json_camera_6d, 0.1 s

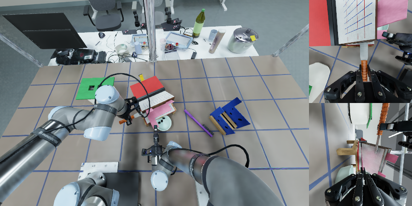R 8 162 714, -5 -91 42, -6 -41 -91, 3. L -156 95 666, 6 41 91, 43 81 -39, 21. Camera 810, -5 -42 -91
{"right": {"position": [0.008, 0.162, 0.714], "rotation": [-0.997, 0.069, 0.030, -0.056, -0.413, -0.909], "gripper": 0.003}, "left": {"position": [-0.156, 0.095, 0.666], "rotation": [0.901, -0.416, 0.126, 0.430, 0.812, -0.394], "gripper": 0.021}}

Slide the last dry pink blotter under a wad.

{"right": {"position": [0.005, 0.159, 0.715], "rotation": [-0.997, 0.068, 0.026, -0.052, -0.413, -0.909], "gripper": 0.000}, "left": {"position": [-0.156, 0.095, 0.666], "rotation": [0.901, -0.416, 0.126, 0.430, 0.812, -0.394], "gripper": 0.000}}
